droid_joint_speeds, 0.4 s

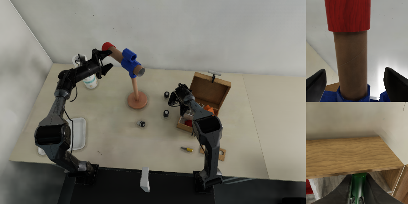R joints 22 120 -86 -21 63 -40, 404 -227 71, 11 -31 -94, 93 -30 20, 15. L joints 8 98 -81 -86 49 4, 487 206 365, 75 -63 -20, 17 -11 98, 73. Camera -97 -41 1021, 48 2 -88, 6 -100 1

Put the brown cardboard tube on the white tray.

[0.00, 0.00, 0.00, 0.00, 0.00, 0.00, 1.00, 0.00, 0.00, 0.00, 0.00, 0.00, 0.00, 0.26]
